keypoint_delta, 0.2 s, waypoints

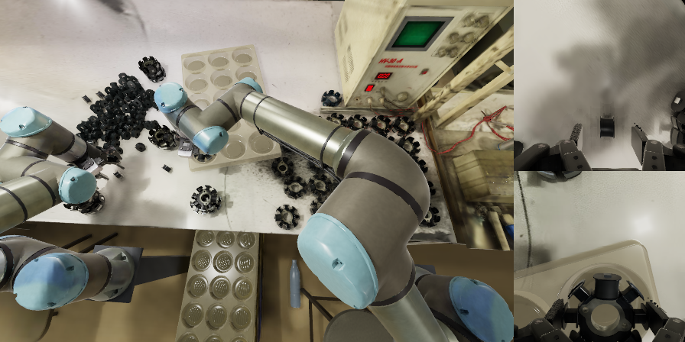R -213 704 360, -2 100 4, -100 -2 10, 86. L -529 696 277, 0 100 0, -70 1 -72, 56. Camera 745, -1 93 37, 100 1 0

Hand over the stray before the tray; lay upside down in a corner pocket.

R500504500461499505540501497 L500510498503500502496501497
